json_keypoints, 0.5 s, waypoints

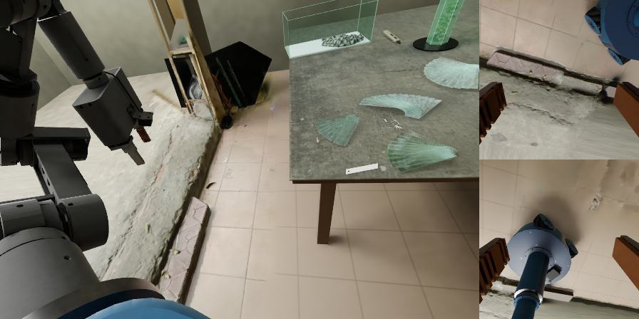R 272 -486 269, -1 0 -100, -67 -74 0, 68. L 282 489 270, 1 0 -100, -67 -74 0, 68. Base. Head 42 48. Camera 177 37 545, 46 58 -68, 64 -74 -20
{"right": {"points": [272.8, -486.2, 389.0, 301.4, -453.5, 268.8, 242.7, -519.0, 269.2]}, "left": {"points": [281.1, 488.8, 389.6, 252.4, 456.2, 269.4, 311.4, 521.5, 269.8]}, "base": [0.0, 0.0, 0.000], "head": [0.731, 0.838]}

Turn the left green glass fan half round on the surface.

{"right": {"points": [272.5, -486.2, 389.0, 301.2, -453.7, 268.8, 242.4, -519.2, 269.2]}, "base": [23.0, -8.3, -0.049]}
